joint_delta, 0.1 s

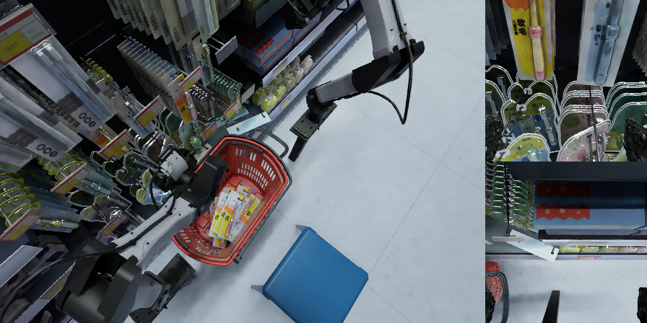R joints -23 62 91 -92 -11 -21, 190 -443 729, 48 0 -88, 0 -100 0, 94. L joints -78 93 48 -10 -77 -55, 227 124 582, 98 6 -20, 7 -100 2, 83. Camera -117 162 1239, 24 -27 -93, -75 -66 0

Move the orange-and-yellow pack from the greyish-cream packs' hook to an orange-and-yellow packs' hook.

L483585599409479469501
